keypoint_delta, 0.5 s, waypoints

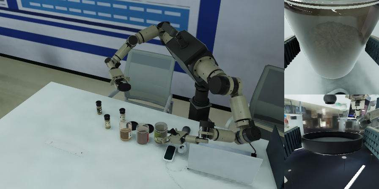R -123 989 1531, 40 15 -91, 92 -1 40, 75. L 125 1185 1284, -65 43 62, 69 0 72, 76. Camera 1276, 0 56 83, 100 0 0

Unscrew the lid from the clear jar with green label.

R500500500537500516464500484 L489526510497501495504500505
